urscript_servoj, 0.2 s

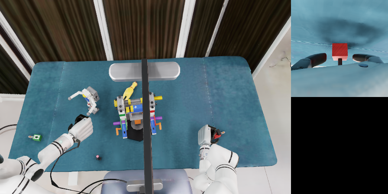R joints 49 -112 -24 -72 -15 99 -81, 380 -393 27, 19 -68 -71, 96 26 1, 48, tips -11 92 128, -26 130 150, -24 69 86, -40 74 74, -55 78 62. L joints -55 -33 14 -123 84 50 76, 392 287 257, 62 46 -63, 39 -89 -26, 39, tips -12 91 125, 3 126 151, 10 72 83, 28 75 80, 45 79 71. Camera -43 0 1238, 49 -2 -87, -6 -100 -1
servoj([0.8505, -1.9482, -0.4183, -1.2506, -0.2549, 1.7226, -1.4156]) # right
rq_move(139) # right
set_thumb([-0.011, 0.092, 0.128]) # right
set_index([-0.026, 0.130, 0.150]) # right
set_middle([-0.024, 0.069, 0.086]) # right
set_ring([-0.040, 0.074, 0.074]) # right
set_little([-0.055, 0.078, 0.062]) # right
servoj([-0.9621, -0.5708, 0.2393, -2.1521, 1.4661, 0.8813, 1.3242]) # left
rq_move(161) # left
set_thumb([-0.012, 0.091, 0.125]) # left
set_index([0.003, 0.126, 0.151]) # left
set_middle([0.010, 0.072, 0.083]) # left
set_ring([0.028, 0.075, 0.080]) # left
set_little([0.045, 0.079, 0.071]) # left

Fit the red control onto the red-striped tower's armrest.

servoj([0.8365, -1.9574, -0.4279, -1.2177, -0.2625, 1.7016, -1.4026]) # right
rq_move(123) # right
rq_move(144) # left
